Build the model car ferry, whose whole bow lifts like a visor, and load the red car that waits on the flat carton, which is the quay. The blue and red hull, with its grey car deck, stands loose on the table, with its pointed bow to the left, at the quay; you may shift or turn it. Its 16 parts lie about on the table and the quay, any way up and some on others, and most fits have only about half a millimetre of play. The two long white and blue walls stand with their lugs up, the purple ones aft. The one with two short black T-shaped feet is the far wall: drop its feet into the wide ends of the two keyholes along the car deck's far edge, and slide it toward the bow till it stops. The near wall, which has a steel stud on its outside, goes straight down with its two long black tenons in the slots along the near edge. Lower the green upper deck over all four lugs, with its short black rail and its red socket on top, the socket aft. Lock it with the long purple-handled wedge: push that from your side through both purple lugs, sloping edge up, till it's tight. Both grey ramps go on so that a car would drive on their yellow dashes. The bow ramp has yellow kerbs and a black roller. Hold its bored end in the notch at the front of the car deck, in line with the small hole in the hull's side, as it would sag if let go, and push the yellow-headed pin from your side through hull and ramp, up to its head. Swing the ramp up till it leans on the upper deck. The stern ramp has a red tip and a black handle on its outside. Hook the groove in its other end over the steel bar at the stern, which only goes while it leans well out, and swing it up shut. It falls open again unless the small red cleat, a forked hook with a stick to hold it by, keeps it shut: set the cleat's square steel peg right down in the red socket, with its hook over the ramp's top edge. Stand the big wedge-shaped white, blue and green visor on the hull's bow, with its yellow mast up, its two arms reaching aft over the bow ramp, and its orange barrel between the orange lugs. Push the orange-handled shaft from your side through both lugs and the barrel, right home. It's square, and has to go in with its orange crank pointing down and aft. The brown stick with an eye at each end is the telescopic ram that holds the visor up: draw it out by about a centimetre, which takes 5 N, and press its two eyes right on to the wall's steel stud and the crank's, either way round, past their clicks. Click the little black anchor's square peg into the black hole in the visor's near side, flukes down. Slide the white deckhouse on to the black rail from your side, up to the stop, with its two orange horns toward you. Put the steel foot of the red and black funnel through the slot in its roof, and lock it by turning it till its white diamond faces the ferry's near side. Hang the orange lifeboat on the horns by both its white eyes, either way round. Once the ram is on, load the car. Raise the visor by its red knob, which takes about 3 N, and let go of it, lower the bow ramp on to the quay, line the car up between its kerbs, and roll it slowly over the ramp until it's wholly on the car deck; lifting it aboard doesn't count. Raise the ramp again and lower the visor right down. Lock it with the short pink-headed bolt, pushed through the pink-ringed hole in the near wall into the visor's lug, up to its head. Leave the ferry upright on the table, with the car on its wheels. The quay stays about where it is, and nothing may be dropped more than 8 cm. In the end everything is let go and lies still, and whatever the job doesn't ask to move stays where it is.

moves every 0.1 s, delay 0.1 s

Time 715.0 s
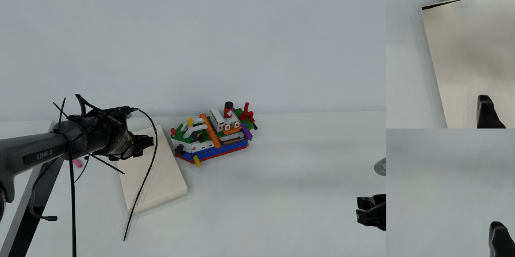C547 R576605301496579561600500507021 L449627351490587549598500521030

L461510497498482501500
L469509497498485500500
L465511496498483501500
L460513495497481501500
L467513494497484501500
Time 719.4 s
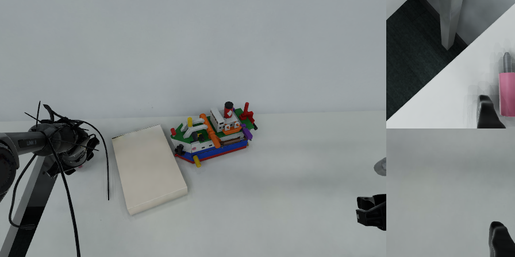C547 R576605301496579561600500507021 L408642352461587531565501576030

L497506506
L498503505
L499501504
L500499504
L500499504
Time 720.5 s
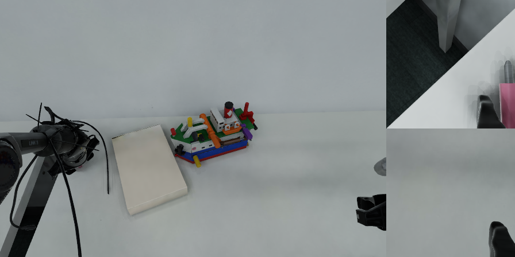C547 R576605301496579561600500507021 L407644354462586533565500576030

hold
L500500500500500500469
L500500500500500500469
L500500500500500500483
L500500500500500500489
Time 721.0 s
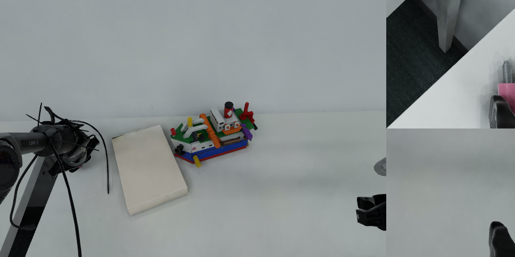C547 R576605301496579561600500507021 L407644354462586533565500576012

L500500500500500500489
L500500500500500500489
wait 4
L500489499
L500477499
L500466494
L500458488
L514467486500502500490
L528479485499505500490
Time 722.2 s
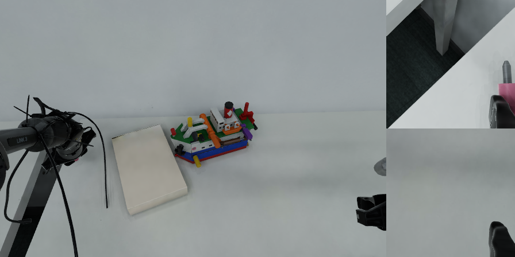C547 R576605301496579561600500507021 L408632353462585536566498575012

L539490485497507500490
L546494487497507500490
L546494488498506500490
L545495488499506499490
L544495488499506499490
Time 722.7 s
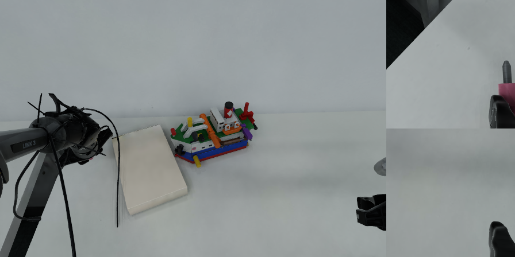C547 R576605301496579561600500507021 L423630350466586538573499568012

L544495488499506500490
L543495488498506500490
L543494488498506500490
L543494488499506500490
L544493490499506500490
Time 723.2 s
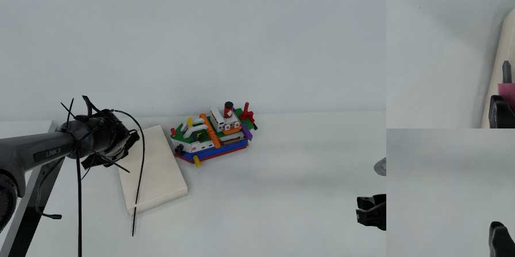C547 R576605301496579561600500507021 L443629347470586541581500559012

L544492491500506499490
L544492491500506499490
L544494490499506499490
L544494490499506500490
L544495489498506500490
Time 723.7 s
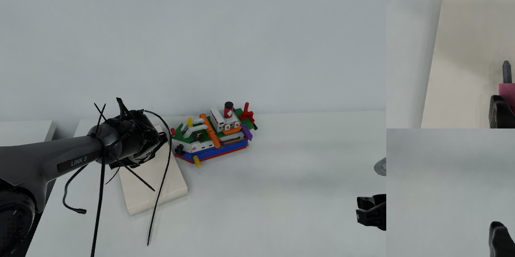C547 R576605301496579561600500507021 L460626346475586544586499551012

L543497489498505500490
L543498489498505500490
L543498489498506500490
L543498489498506501490
L543498488497506501490
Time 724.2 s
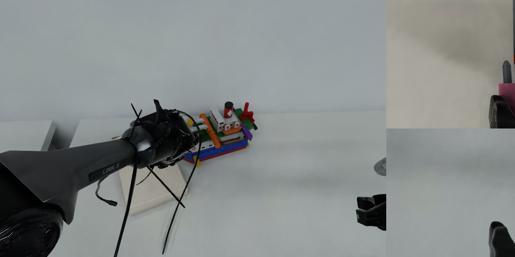C547 R576605301496579561600500507021 L480624343481586547591498541012

L543498488497506501490
L540498489497506501490
L527500490498505501490
L520506494498504501490
L516512498498503501490
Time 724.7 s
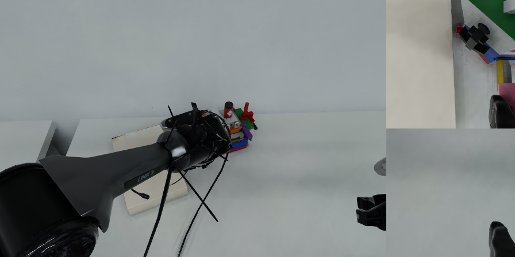C547 R576605301496579561600500507021 L494623341484586548594498534012

L515514501498502501490
L514513500498502501490
L510509499
L505505500
L501504502
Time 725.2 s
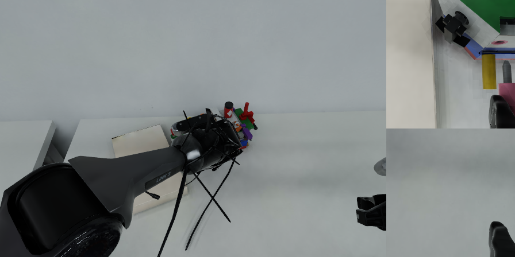C547 R576605301496579561600500507021 L499627343484587547594499533012

L498503503
L497504504
L496504505
L496503505
L497502503
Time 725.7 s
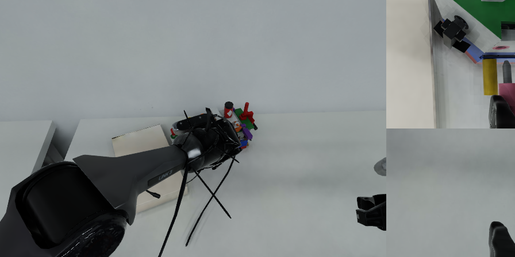C547 R576605301496579561600500507021 L498629344484587547595500533012

hold
hold
hold
hold
L500501501
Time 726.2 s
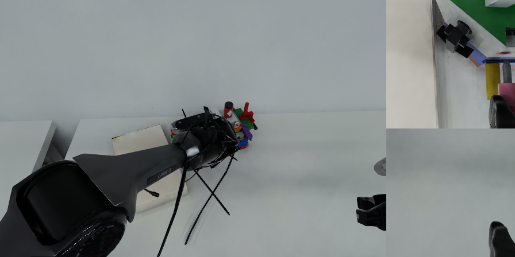C547 R576605301496579561600500507021 L497629345484587546595500532012

L499500503
L499500503
L499500502499500500490
hold
hold
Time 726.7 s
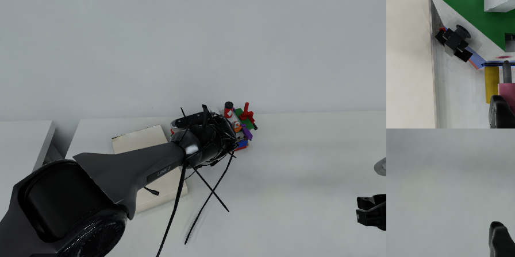C547 R576605301496579561600500507021 L497629346485587546595500532012

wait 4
L499500500
L499500500
L499500500499500500490
hold
hold
hold
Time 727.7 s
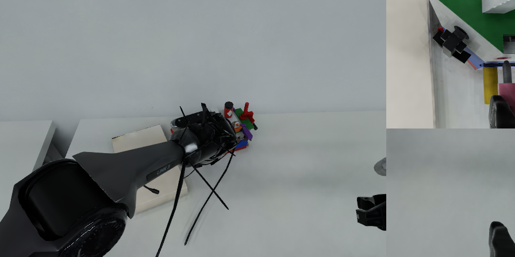C547 R576605301496579561600500507021 L497629346485588545595500532012

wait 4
L499501499
hold
L498501500
L498501502
L498501503
L498501503
L499500504
L500499504
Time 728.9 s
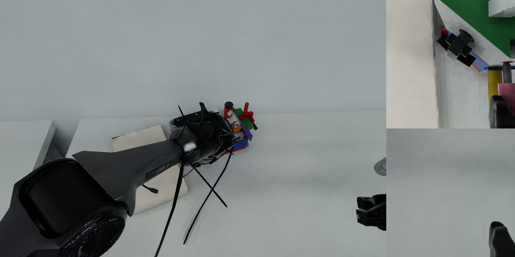C547 R576605301496579561600500507021 L496629347484588545595500532012

L500499503
hold
hold
hold
L501500500499500500490
L502500499
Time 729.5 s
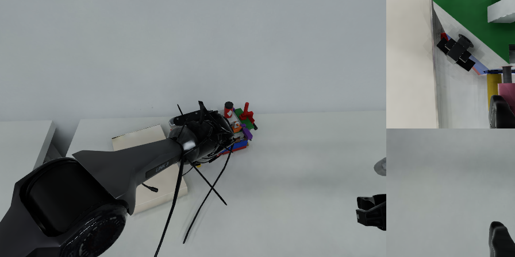C547 R576605301496579561600500507021 L496629347485588545595500532012

L500500501
L498500504
L498500506
L498500507
L498500506
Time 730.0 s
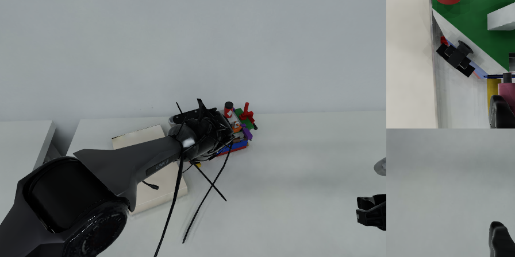C547 R576605301496579561600500507021 L496629349485588544595500532012

L498500506
L499500503
hold
hold
hold
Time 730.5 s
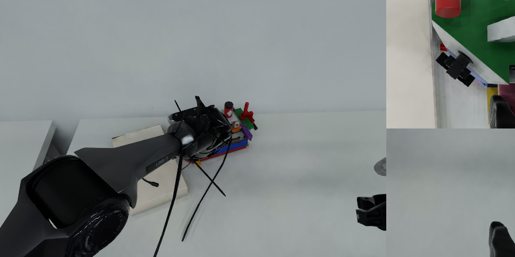C547 R576605301496579561600500507021 L495629350485589544595501532012

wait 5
L499500502
L499500503
L499500503
L499500502
L498500502
L498500502
L498500502
L498500501
L498500501
hold
hold
hold
hold
R491504511500498500479 L499500501500499500515
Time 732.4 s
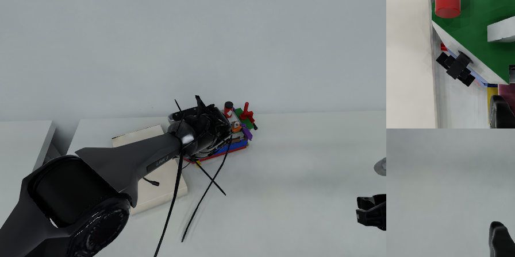C547 R576605301496579561600500507021 L495629350484589543595501532012

R481508523499496500479 L499500501500499500516
R483505521500497500492 L499500501500499500512
R482507525500497500500 L504499498
R479509528500497499500 L506499497
R475509533500496500500 L505499497
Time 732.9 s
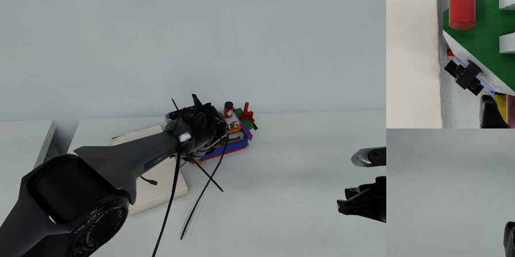C547 R570607307493580560599500511000 L493629351484589543594501534026

R473510535500496500500 L506492494
R473513535499495500500 L508484490500502499500
R473511534500495500500 L509479488
R472511534500495500500 L507471488502502498500
R471512534500495500500 L505468489502501497500
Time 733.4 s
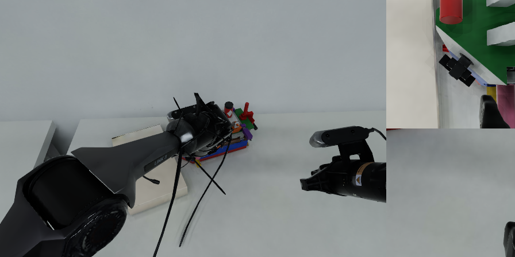C547 R559613322490582557598499518000 L496625349485588544595500532026

R472512533500495500500 L505468489502501497500
R472512533499495500500 L498466488503501496500
R472512534499495500500 L494462487504502495500
R472512532499495500500 L490461487505502494500
R472512531499495500500 L481473481504504497500
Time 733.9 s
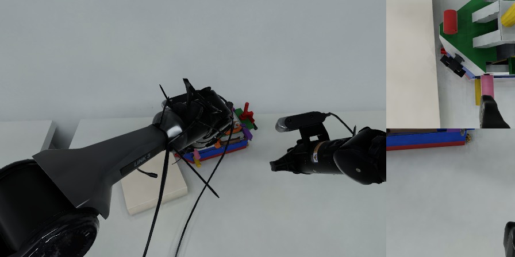C547 R549617335487583555597499524000 L495612347488586549595495531026

R472512530499495500500 L475485476503506498500
R472512530499495500500 L470494472503508500500
R477511524498496500500 L467496473503508501500
R481510518498496499500 L466496474504509501500
R485510514498497499500 L466496473503509501500
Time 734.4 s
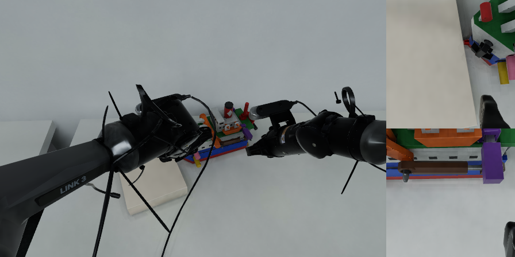C547 R538621348484583554596500530000 L482607335493585553597494522026

R490508508 L478497482503506500500
R495506503 L478497482503506500500
R497505499 L474498479503507501500
R498504498 L468498474502508502500
R498504498 L478498482502506501500
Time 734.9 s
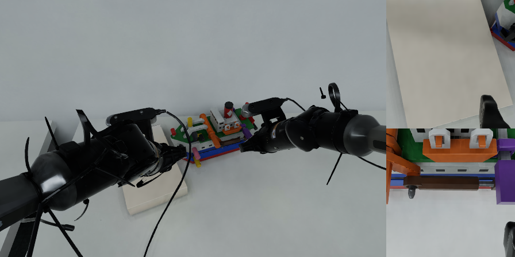C547 R536622351483583553595499531000 L471606326496583556599496513026

R498504498 L478498482502506500500
R499503499 L475499478502507500500
L469499472502508501500
L479500480501506500500
L479500480501506500500
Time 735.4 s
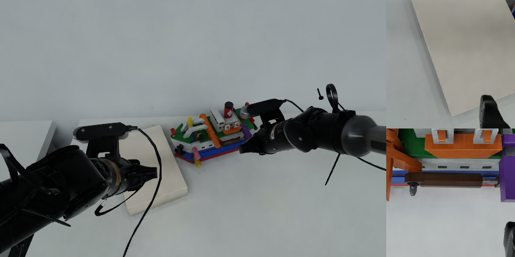C547 R536623350483584552595499531000 L459605317499582558600499504026

L476500477502507499500
L471499472502508500500
L481499480502506499500
L484500483501505499500
L484500484502504499500
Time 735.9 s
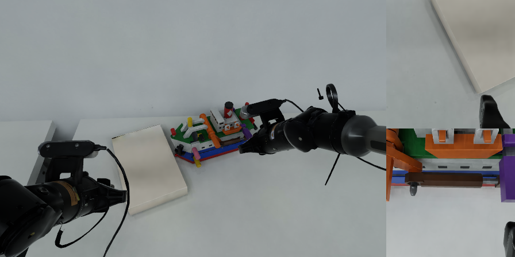C547 R536623350483584552595499531000 L450604310502581559600500496026

L483500483502505499500
L486500485502505499500
L492500490501504499500
L494500492501503499500
L495500493
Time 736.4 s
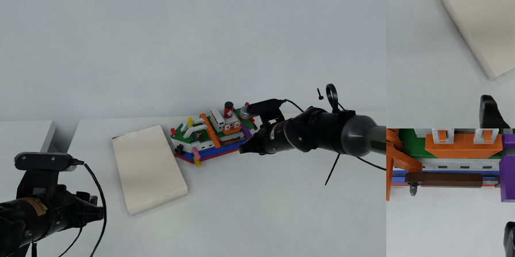C547 R536623350483584552595499531000 L444604304505580560599501490026

L494501492
L495502491500501499500
L495502491
L495502491500502499500
L496502492
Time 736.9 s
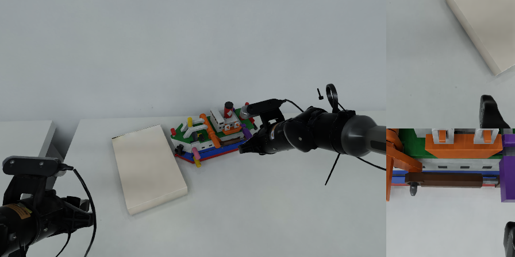C547 R536623350483584552595499531000 L440603302506579561599502488026

L498502494
L501502496
L502502497
L502502497
L502502497
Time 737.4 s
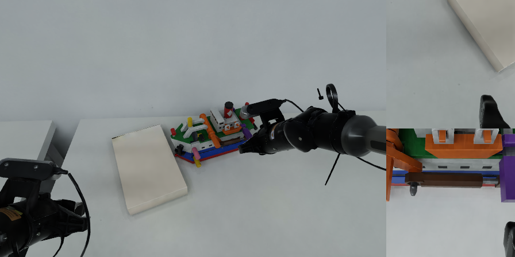C547 R536623350483584552595499531000 L440603301507579560599502486026

L501502498
hold
hold
hold
hold
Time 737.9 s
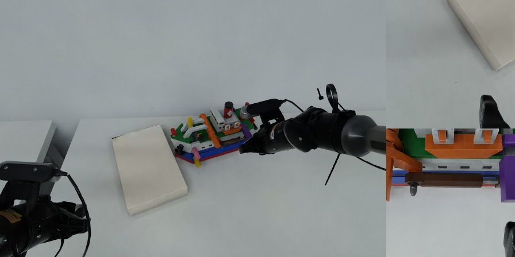C547 R536623350483584552595499531000 L440604300508579560599500487026

R499500504
R498500507
R498500508
R499500508
R499500507
R499500506
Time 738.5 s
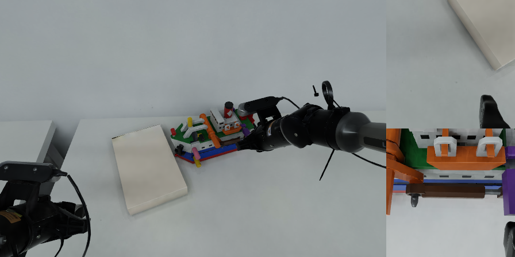C547 R534623353483584552595499532000 L440604300508579560599500487026

R499500505
R500500505
R500499505
R500498504
R500498504
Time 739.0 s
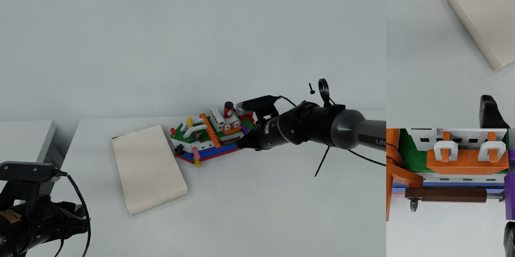C547 R534624354484585551595499532000 L440604300508579560599500487026

R500497504
R500497504
R500497504
R500497504
R500498504
R500498503
R500498503
R500498503
R500498503
R500498503
R500498503
R500498502
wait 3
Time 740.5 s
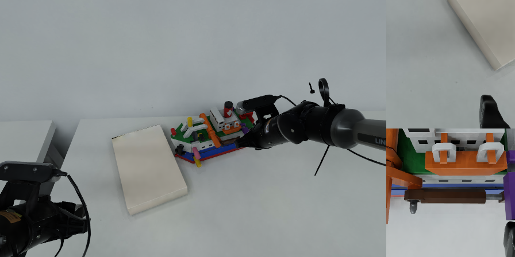C547 R534624354484584551595499532000 L440604300508579560599500487026

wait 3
R500496489
R501494479502500501500
R490480483505499503500
R479472490506499503500
R470479497505498501500
R469489501503499500500
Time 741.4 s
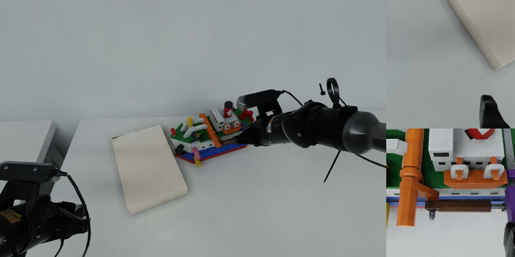C547 R530615354479578559595501532000 L440604300508579560599500487026

R474498502501500499500
R479507501499500498500
R487511498498500497500
R490513496497500496500
R492514496496501496500
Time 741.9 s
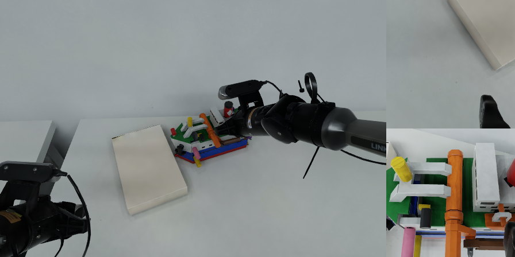C547 R519611358476573564594502533000 L440604300508579560599500487026

R493515496496501496500
R495516495496501496500
R497517494495501495500
R496516494495501495500
R496515494495501495500
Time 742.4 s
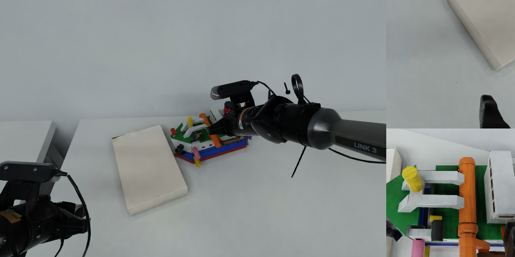C547 R516612360475572565594502533000 L440604300508579560599500487026

R499515492495501495500
R503514491495501495500
R504513491496501495500
R505513491496501495500
R505513491495501495500
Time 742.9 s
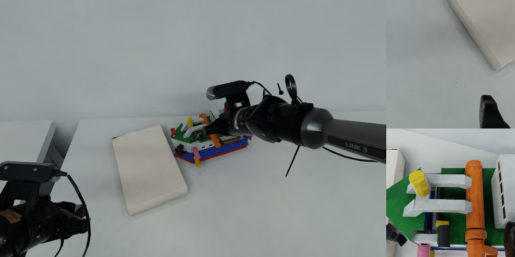C547 R514613360475572565594502534000 L440604300508579560599500487026

R504513490495501495500
R504512491496501496500
R503509494497501497500
R502506497
R502503498
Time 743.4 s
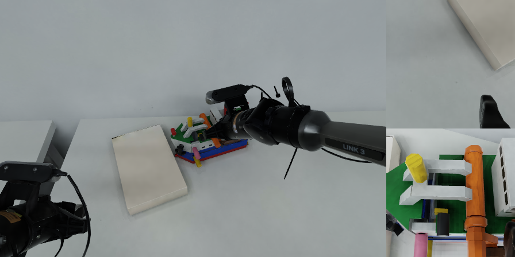C547 R515615358479575563594500533000 L440604300508579560599500487026

hold
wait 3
R499499503
R499499506
R499499509
R499499509
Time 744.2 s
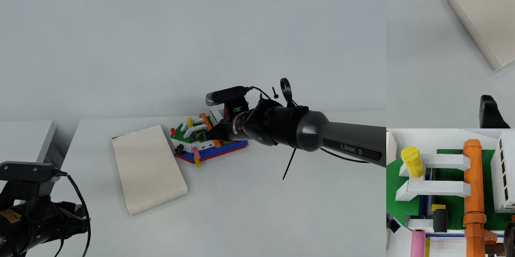C547 R515616358480576562594499533000 L440604300508579560599500487026

R499498508
R499498507
R500497508
R500497508
R501498507
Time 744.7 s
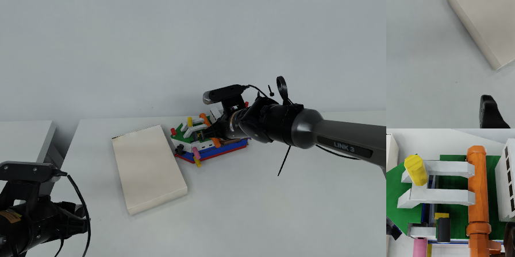C547 R514616360479576562594499533000 L440604300508579560599500487026

R501498505
R502498505
R502498504
R502498504
R502498504
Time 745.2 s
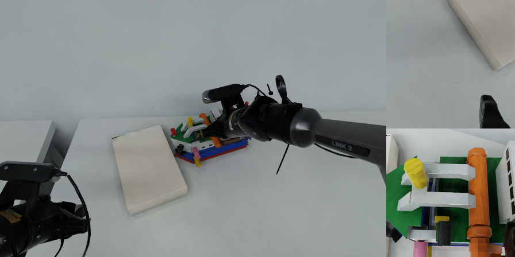C547 R514616360479576562594499533000 L440604300508579560599500487026

R501498504
R501498503
R501498503
R501499503
R501499503
R501499503
R502493492
R503487481501500501500
R495484471503500503500
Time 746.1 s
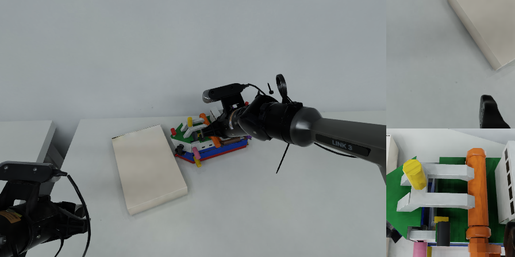C547 R514616360480576561594499533000 L440604300508579560599500487026

R482481464505500505500
R479487471505499504500
R475502472503499503500
R475516472
R481516477
